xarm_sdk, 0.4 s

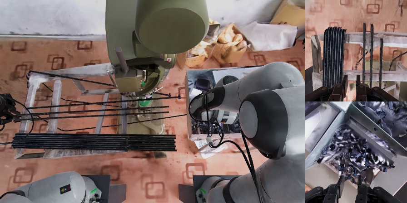R 386 -310 155, -1 0 -100, -77 -64 1, 28. L 313 570 344, 0 -1 -100, 100 6 0, 19. Camera 55 -19 1130, 38 0 -92, 0 -100 0
right.set_servo_cartesian([385.5, -310.0, 154.6, 179.3, 0.2, -50.2])
right.set_gripper_position(270)
left.set_servo_cartesian([312.7, 570.4, 343.9, -179.8, 0.3, 93.5])
left.set_gripper_position(178)

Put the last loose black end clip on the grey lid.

right.set_servo_cartesian([346.4, -289.0, 157.0, 179.9, 0.2, -55.1])
right.set_gripper_position(267)
left.set_servo_cartesian([312.6, 570.3, 344.0, -179.7, 0.3, 93.5])
left.set_gripper_position(177)
